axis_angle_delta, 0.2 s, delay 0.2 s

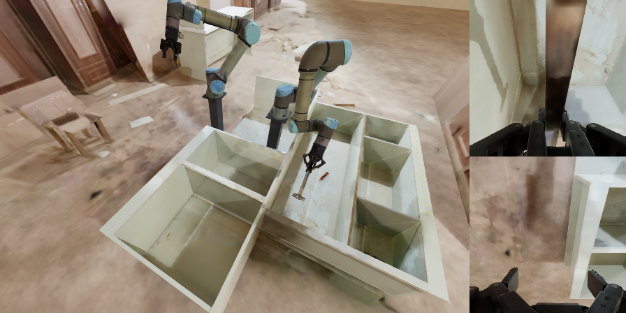R 371 -363 881, 48 1 -87, 1 100 2, 87. L 426 655 444, 56 0 -83, 0 100 0, 21. Camera 1253 590 1354, -58 -32 -75, -48 88 0

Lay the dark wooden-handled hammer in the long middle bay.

right gripper: 8.8
left position: -4.4 8.3 -9.5; rotation: 0.06 -1.00 -0.01 2.2; gripper: 0.0
